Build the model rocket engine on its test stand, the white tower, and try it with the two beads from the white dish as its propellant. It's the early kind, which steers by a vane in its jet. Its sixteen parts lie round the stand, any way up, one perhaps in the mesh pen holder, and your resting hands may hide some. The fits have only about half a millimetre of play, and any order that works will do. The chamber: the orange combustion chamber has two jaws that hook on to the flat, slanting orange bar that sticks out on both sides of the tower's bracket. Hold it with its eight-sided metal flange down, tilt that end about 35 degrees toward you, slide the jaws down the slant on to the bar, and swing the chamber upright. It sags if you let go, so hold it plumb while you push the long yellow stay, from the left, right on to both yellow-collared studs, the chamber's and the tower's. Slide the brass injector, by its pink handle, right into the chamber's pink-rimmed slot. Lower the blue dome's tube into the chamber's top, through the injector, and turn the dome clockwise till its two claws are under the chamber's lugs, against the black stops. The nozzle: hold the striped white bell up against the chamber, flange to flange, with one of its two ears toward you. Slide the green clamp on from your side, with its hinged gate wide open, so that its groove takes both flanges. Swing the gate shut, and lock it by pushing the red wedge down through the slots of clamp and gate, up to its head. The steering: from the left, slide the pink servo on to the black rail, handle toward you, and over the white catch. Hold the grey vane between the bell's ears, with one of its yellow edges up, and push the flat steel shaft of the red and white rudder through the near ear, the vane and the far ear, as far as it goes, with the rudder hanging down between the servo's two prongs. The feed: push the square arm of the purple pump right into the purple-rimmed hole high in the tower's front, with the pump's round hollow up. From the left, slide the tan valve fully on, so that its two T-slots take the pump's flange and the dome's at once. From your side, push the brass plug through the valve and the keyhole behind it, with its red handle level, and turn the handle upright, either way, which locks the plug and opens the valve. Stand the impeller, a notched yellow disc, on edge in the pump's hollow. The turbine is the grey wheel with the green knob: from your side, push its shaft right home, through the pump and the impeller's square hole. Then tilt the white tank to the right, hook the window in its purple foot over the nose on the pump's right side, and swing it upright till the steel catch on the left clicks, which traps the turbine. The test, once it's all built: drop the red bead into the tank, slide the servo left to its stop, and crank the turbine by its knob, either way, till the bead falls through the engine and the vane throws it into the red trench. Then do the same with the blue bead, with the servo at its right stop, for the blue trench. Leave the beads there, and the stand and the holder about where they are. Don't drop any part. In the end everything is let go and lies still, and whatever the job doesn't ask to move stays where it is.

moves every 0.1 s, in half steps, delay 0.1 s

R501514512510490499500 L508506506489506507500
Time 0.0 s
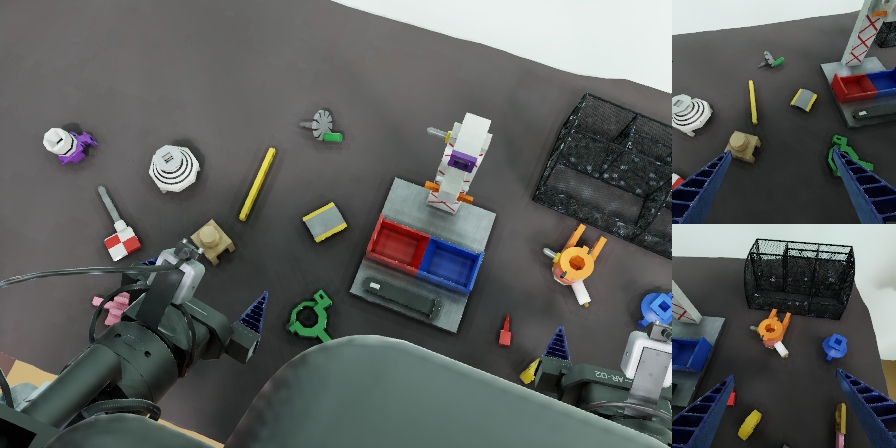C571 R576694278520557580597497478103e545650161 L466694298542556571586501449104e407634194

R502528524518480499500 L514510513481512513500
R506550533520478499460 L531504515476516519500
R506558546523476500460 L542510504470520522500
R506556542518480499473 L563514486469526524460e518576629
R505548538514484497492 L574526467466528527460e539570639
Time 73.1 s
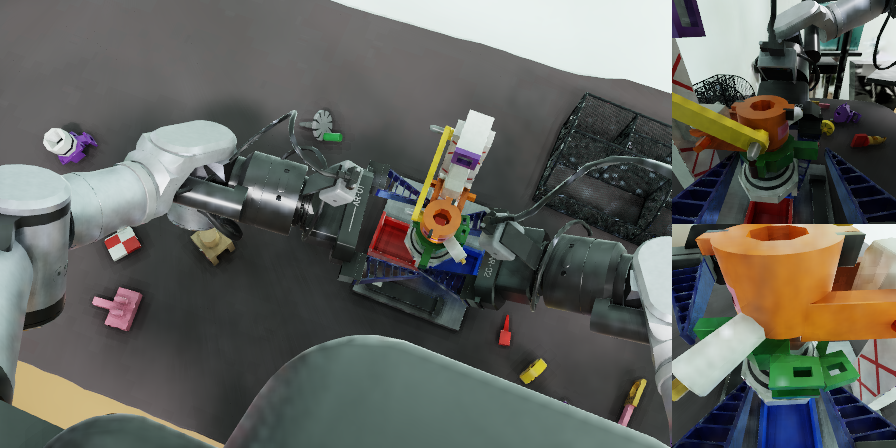C571 R526709310415543532536500593063e575642231 L527693306596510474474499404085e429637288

L503500505500500502482
L502500500500500502487
L500500498500500500493
L500500500500500500495
L500500500500500500495
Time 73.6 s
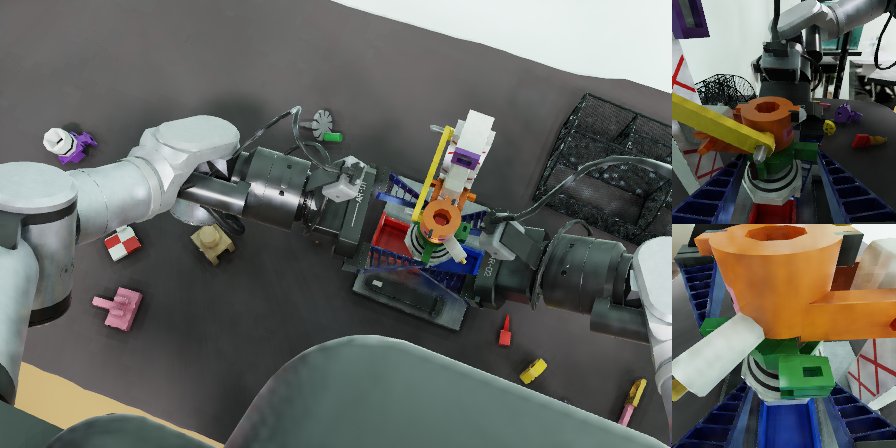C571 R526709310415543532536500593063e575642231 L527692307596510473473499404070e430637289

L500500500500500500495
L500500500500500500505
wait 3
R500500500500500500514
R500500500500500500509
hold
hold
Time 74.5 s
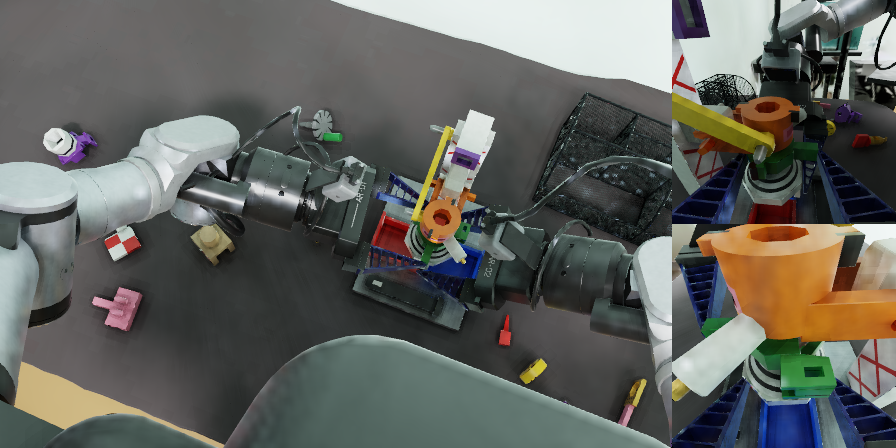C571 R526709310415542532536500593072e576642231 L527692307596510473473499404070e430637289

R514494497
R525488492
R543482483
R550476479
R547466490513512501460
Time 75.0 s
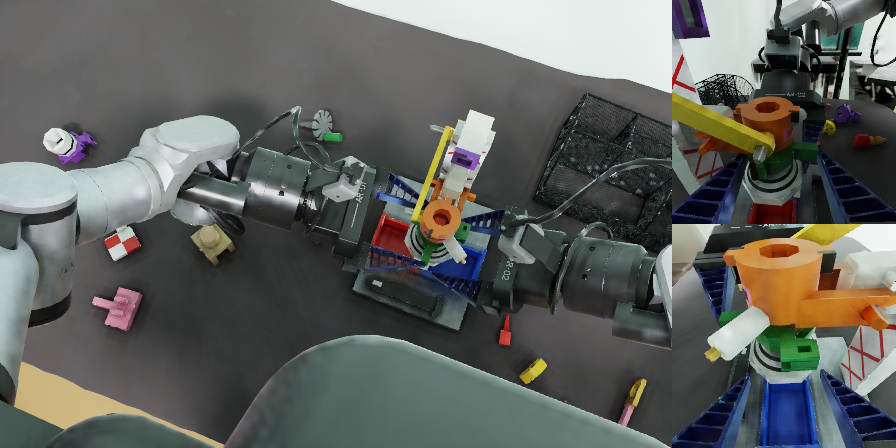C571 R532706308415542532535500593071e579642226 L527692307596510473473499404070e430637289

R537456499524524504460
R532446481531538509475
R532434471538550511494
R539434449533556514500
R551430442527558518500
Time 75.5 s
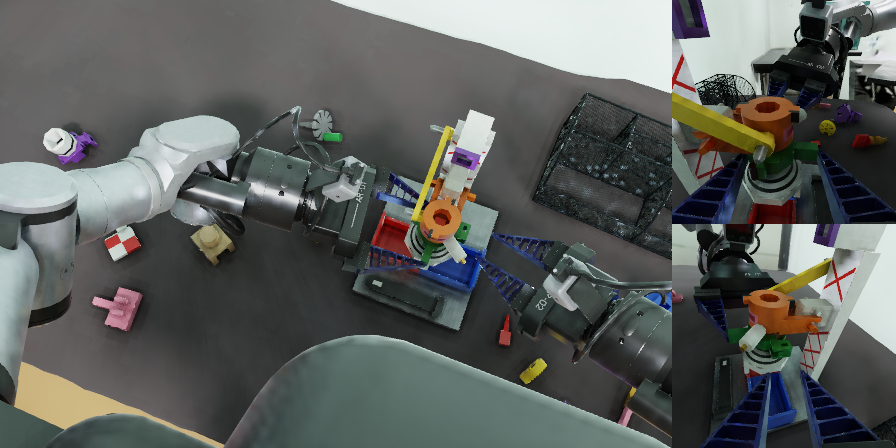C571 R543692305430524567565481574032e582647196 L527692307596510473473499404070e430637289

R564438436520560522500
R575448431512562524500
R580472432500562525500
R581492436492562527500
R567520446480558528500
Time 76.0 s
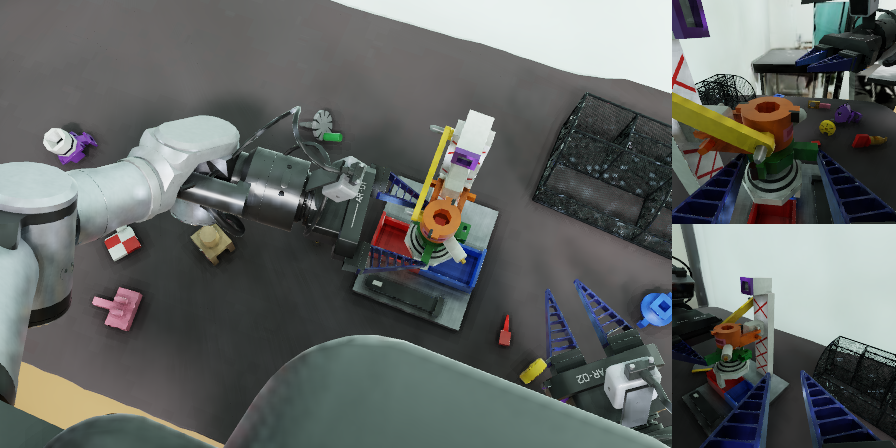C571 R562679289476506597597492525032e562647161 L527692307596510473473499404070e430637289

R554540453470554528500
R520548472467538523500
R498538482475518515500
R489542488470516514500
R495538489474516511500
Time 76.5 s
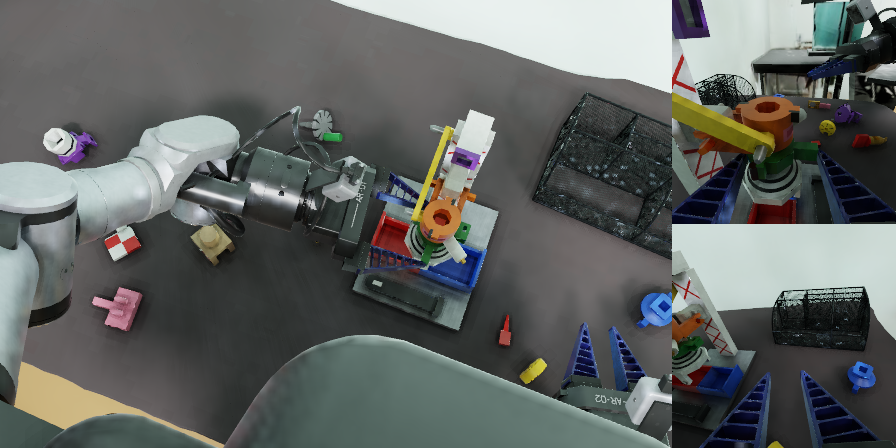C571 R573691280513533594597515482032e570638156 L527692307596510473473499404070e430637289

R471548493461512510500
R459572492444518516500e565520595
R437558504442510515500
R430546509441504513500
R439526513448498507500
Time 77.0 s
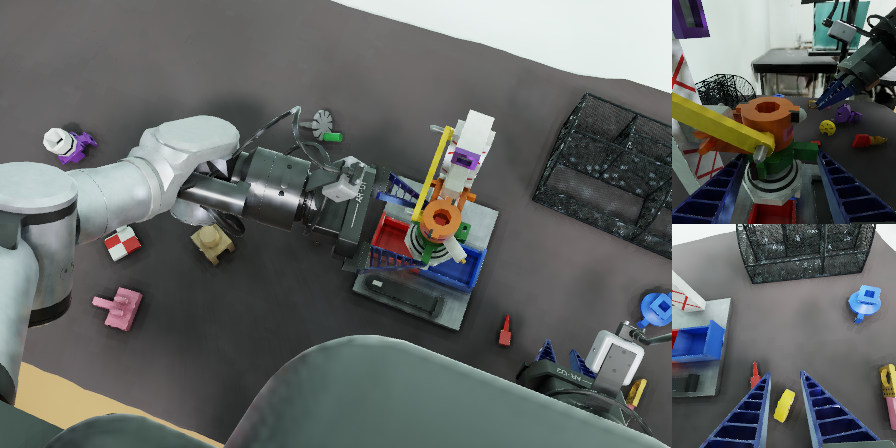C571 R564706277517571568592512464032e585640175 L527692307596510473473499404070e430637289

R452512514457496503500
R463506507465494501500
R470504504471494501500
R481504497477496500500
R486502495483496498500
